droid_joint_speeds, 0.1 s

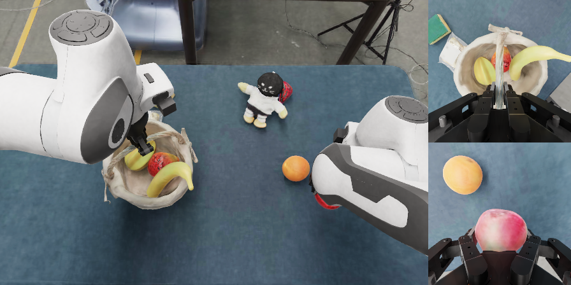R joints 11 -16 -22 -163 -8 138 -35, 312 -301 132, -16 4 -99, -24 -97 0, 64. L joints 0 -26 -16 -149 -7 123 0, 376 146 275, 0 3 -100, -82 -57 -2, 11. Camera 120 -20 859, 41 1 -91, 2 -100 -1

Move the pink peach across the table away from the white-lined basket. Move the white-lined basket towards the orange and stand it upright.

[-0.46, 0.10, -0.33, -0.03, -0.19, 0.17, -0.15, 0.72, 0.06, 0.35, -0.43, 0.34, -0.06, 0.03, -1.40, 1.00]
